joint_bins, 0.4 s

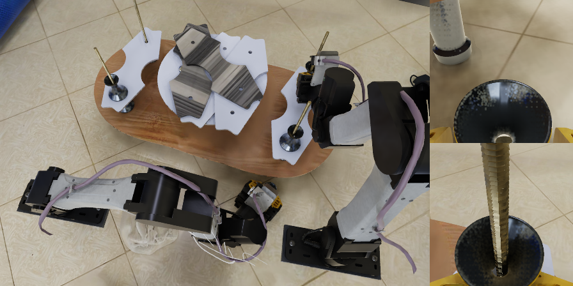R joints 11 105 31 50 1 0, 425 -230 218, 90 16 -41, 18 -98 0, 19. L joints -88 160 73 53 -53 -28, 147 -172 35, 81 -49 -33, -52 -86 -1, 56. Camera -101 -75 875, 41 8 -91, 18 -98 -1

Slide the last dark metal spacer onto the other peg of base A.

128 129 128 129 128 128 39 128 128 128 128 128 128 152
